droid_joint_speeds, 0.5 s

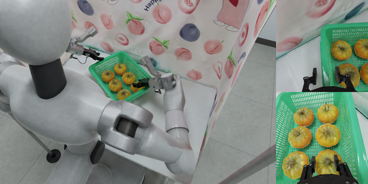R joints 21 32 -33 -88 17 34 48, 447 -51 86, 25 75 -62, 90 -42 -15, 43. L joints -8 31 7 -105 -13 58 -30, 496 222 142, 62 -37 -69, -49 -87 2, 43. Camera -207 -351 960, 54 25 -80, 41 -91 0

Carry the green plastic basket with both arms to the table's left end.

[-0.38, -0.14, 0.22, -0.49, 0.07, 0.27, -0.57, 0.38, -0.01, 0.01, 0.00, 0.01, -0.01, 0.01, -0.01, 0.38]
